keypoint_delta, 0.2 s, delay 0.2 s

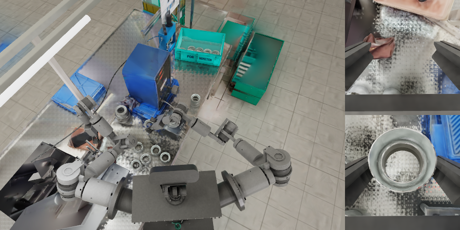R -191 1289 595, -54 81 24, 45 4 89, 70. L -509 1252 499, 1 100 -2, -5 2 100, 74. Camera 1390, -2 89 46, 100 2 0

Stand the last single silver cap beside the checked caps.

R446548470508505497491499492 L500500500
